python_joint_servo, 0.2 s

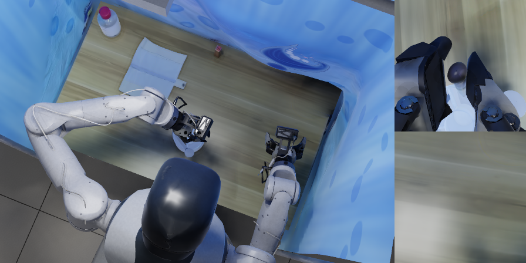R joints -89 -79 92 -127 -77 -4 63, 456 -231 214, 81 15 -57, 18 -98 1, 121. L joints 10 -36 -4 -113 26 -35 -27, 343 24 266, -1 -77 -64, -99 7 -7, 9. Camera 48 -66 2041, 17 7 -98, 36 -93 0
right.servo_j([-1.560, -1.384, 1.598, -2.216, -1.343, -0.074, 1.096])
right.gripper.move(0.121)
left.servo_j([0.180, -0.621, -0.070, -1.969, 0.449, -0.605, -0.464])
left.gripper.move(0.009)

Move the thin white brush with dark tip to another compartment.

left.servo_j([0.235, -0.624, -0.052, -1.939, 0.520, -0.593, -0.403])
left.gripper.move(0.000)
